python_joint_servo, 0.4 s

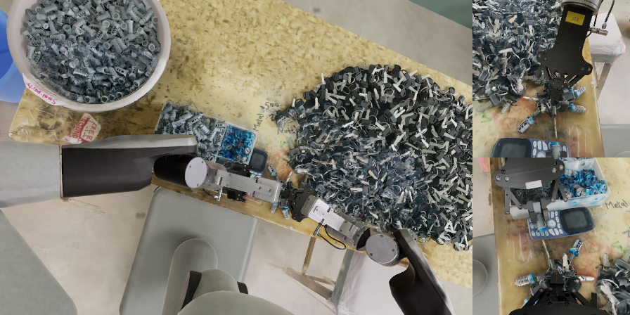R joints 3 68 -33 -126 26 29 31, 292 -100 42, 22 64 -73, 97 -22 9, 0. L joints -67 54 101 -118 -49 25 -17, 288 5 42, 7 -70 -71, -100 -9 -1, 11. Camera 265 189 804, 10 -17 -98, 30 -93 19
right.servo_j([0.055, 1.193, -0.579, -2.199, 0.453, 0.510, 0.545])
right.gripper.move(0.000)
left.servo_j([-1.177, 0.937, 1.757, -2.054, -0.855, 0.438, -0.295])
left.gripper.move(0.011)

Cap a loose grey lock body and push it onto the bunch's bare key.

right.servo_j([0.037, 1.217, -0.575, -2.194, 0.463, 0.500, 0.541])
left.servo_j([-1.178, 0.929, 1.756, -2.053, -0.863, 0.450, -0.296])
left.gripper.move(0.000)
